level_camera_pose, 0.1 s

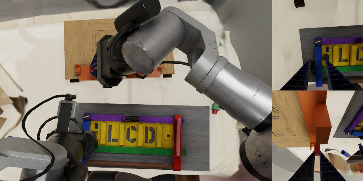R -99 646 118, -46 89 -3, 4 -1 -100, 14. L -135 698 -51, 6 96 26, 100 -4 -6, 38. Camera 749, 3 100 10, 100 -3 0
R475662279454589497504499400014 L466675237506596526600496494038

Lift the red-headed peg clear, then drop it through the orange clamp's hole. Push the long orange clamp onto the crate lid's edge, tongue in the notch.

R475664279454589497504499400000
